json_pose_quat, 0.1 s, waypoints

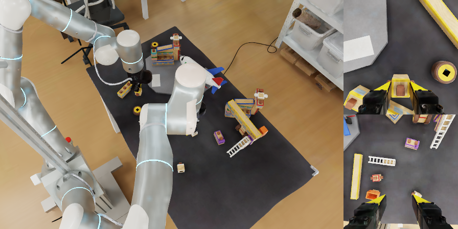R 525 -204 217, -1 0 -100, 0 -100 0, 46. L 508 197 63, 1 0 -100, -71 -71 0, 31. Camera 181 -611 1260, 28 41 -87, 83 -56 0
{"right": {"position": [0.525, -0.204, 0.217], "rotation": [0.002, 1.000, 0.001, -0.003], "gripper": 0.046}, "left": {"position": [0.508, 0.197, 0.063], "rotation": [0.001, 0.924, -0.381, 0.005], "gripper": 0.031}}

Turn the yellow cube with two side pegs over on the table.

{"right": {"position": [0.524, -0.206, 0.218], "rotation": [0.001, 1.000, 0.001, -0.003], "gripper": 0.047}, "left": {"position": [0.506, 0.198, 0.059], "rotation": [0.006, 0.925, -0.379, 0.004], "gripper": 0.000}}
